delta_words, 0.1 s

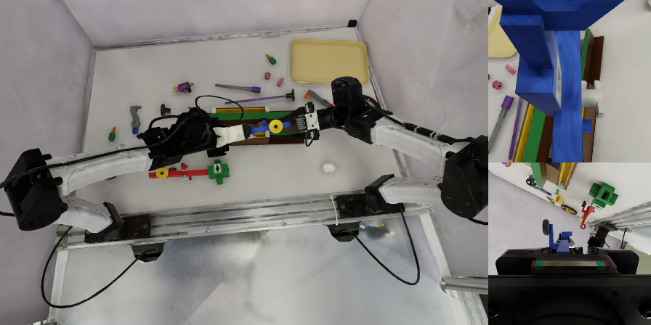R 103 687 367, -95 31 -6, 20 42 -89, 46. L -37 705 357, 69 58 44, 18 44 -88, 14. Camera 885, -1 93 36, 100 2 0

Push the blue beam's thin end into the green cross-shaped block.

R left 2 up 1 away 6 tipaway 1 cw 2 close 4 L close 14
